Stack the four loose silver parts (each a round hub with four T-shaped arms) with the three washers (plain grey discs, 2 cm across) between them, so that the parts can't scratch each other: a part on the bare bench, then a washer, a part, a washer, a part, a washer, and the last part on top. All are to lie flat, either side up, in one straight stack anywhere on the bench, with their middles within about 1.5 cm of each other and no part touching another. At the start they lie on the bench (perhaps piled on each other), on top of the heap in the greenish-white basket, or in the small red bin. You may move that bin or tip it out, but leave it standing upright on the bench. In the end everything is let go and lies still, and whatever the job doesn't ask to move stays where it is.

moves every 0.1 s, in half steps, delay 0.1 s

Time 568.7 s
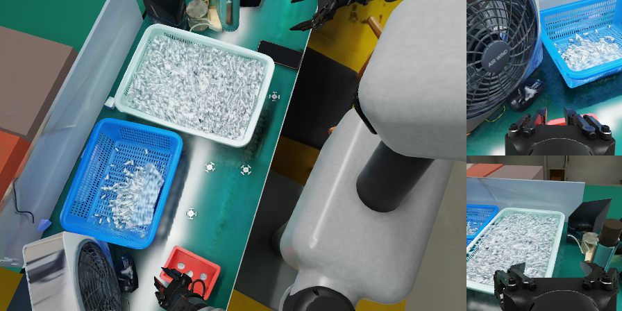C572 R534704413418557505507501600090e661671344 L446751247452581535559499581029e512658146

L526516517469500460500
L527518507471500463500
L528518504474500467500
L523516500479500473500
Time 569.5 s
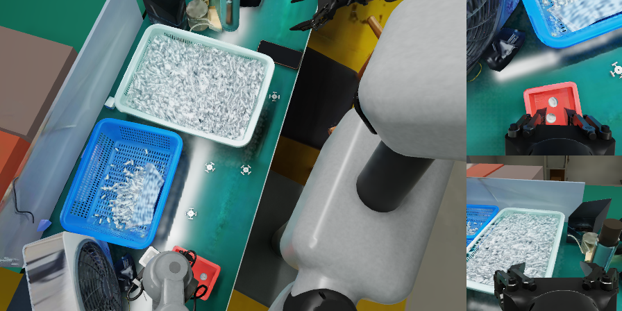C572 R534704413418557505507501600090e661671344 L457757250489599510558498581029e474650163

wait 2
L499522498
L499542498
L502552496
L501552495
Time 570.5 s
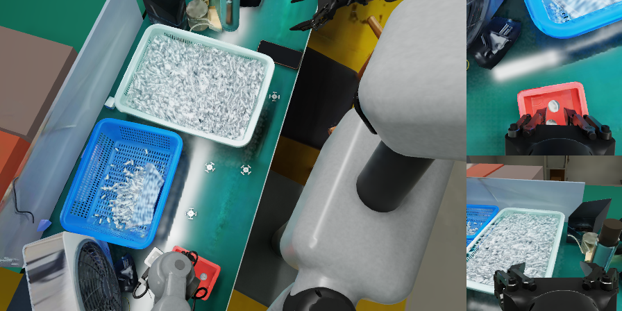C572 R534704413418557505507501600090e661671344 L457771250489599510558498581029e467650169

L498518497
L502514499
L502510499
L502508499
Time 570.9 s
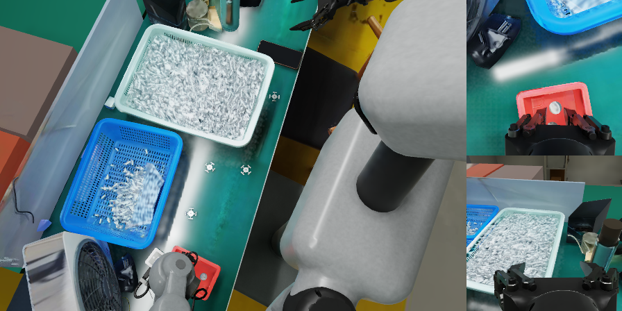C572 R534704413418557505507501600090e661671344 L457773250489599510558499581029e465649171

L500504500e493490509
L500502500e493490509
hold
hold
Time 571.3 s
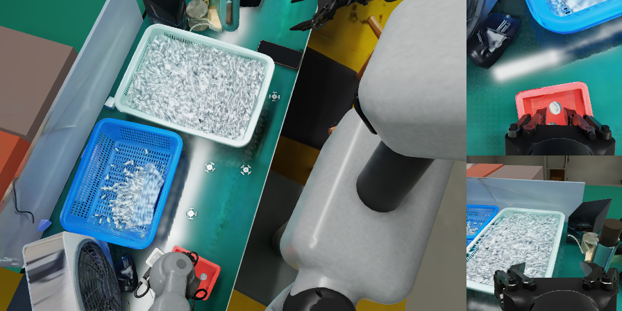C572 R534704413418557505507501600090e661671344 L457774250489599509558499581029e464648172

hold
hold
L500502500
L500504500
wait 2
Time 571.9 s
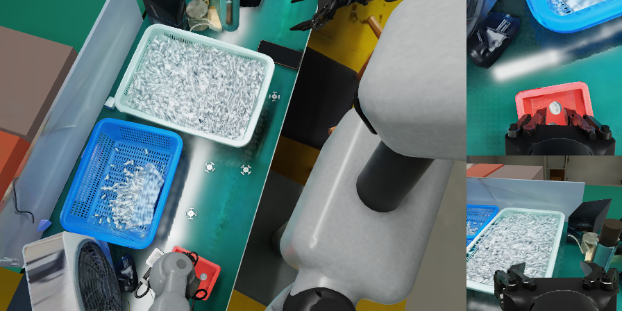C572 R534704413418557505507501600090e661671344 L457774250489599509558499581029e464648173

hold
hold
hold
L500504500
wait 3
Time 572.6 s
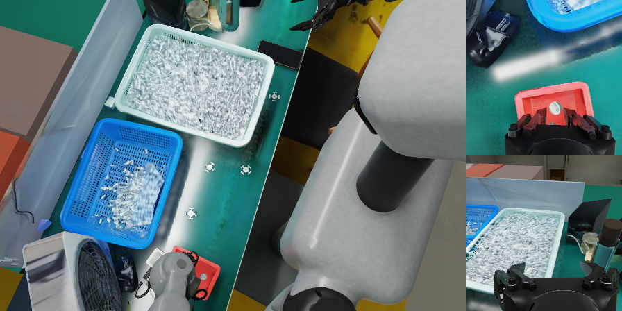C572 R534704413418557505507501600090e661671344 L457775250489599509558499581029e463649173

hold
L500502500
L500504500
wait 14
L499504498
L499504498500500500480
L499504498500500500480
L503504498500500500486
L503502498500500500490
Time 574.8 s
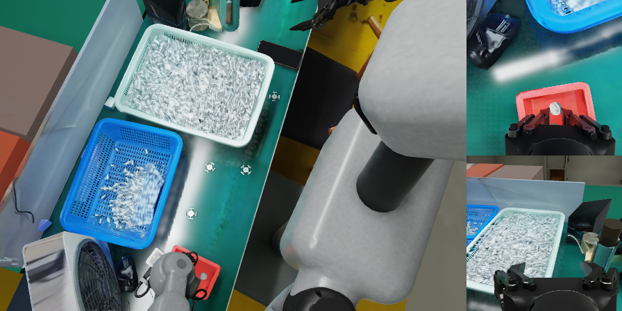C572 R534704413418557505507501600090e661671344 L456775250488599510559499581020e463649173

L503498498500500500490
L503492498499500498490
L503482498e505484497
L500474500e508480493
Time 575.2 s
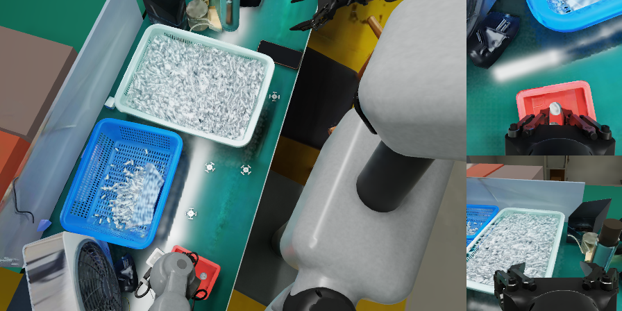C572 R534704413418557505507501600090e661671344 L456774250489599509558499581020e464648173

L502482499
L503492501
hold
hold
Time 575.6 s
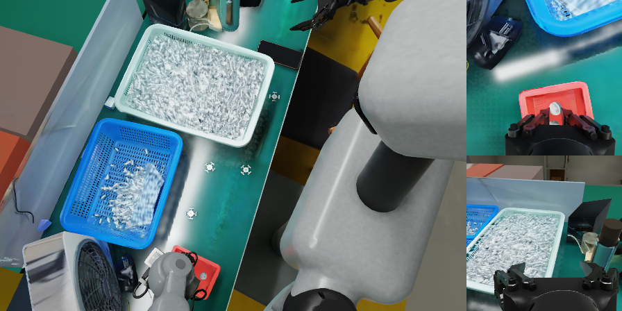C572 R534704413418557505507501600090e661671344 L457771250489599509559499581020e465646172

hold
L501476502
L500456504501500502490
L501434537
L507422563504502502490
L512464600504506502490
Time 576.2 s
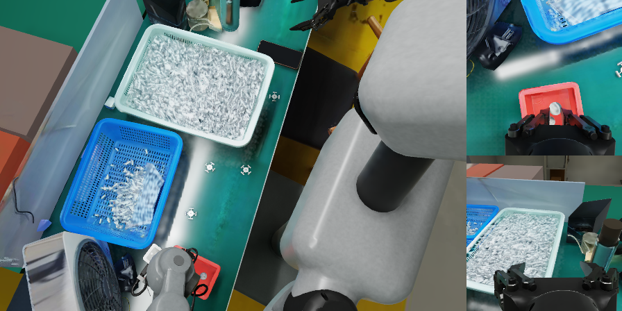C572 R534704413418557505507501600090e661671344 L458760255488599509558499581020e462643177

L523514619e398470653
L524544611499506498490e408496663
L517552599
L507544582
